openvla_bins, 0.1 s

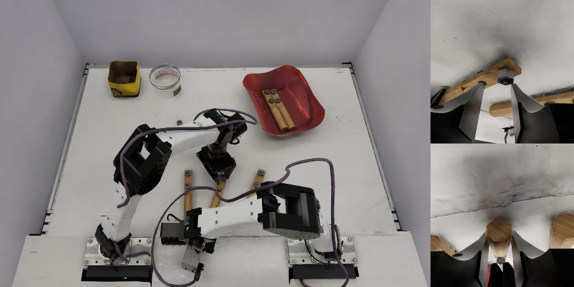R -15 242 965, 8 25 96, -96 -25 14, 27. L 19 112 1006, -4 53 85, 84 -45 31, 38. Camera 978, 0 -49 -87

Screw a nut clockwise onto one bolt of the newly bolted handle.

128 128 128 128 128 128 0 127 128 129 130 111 97 106
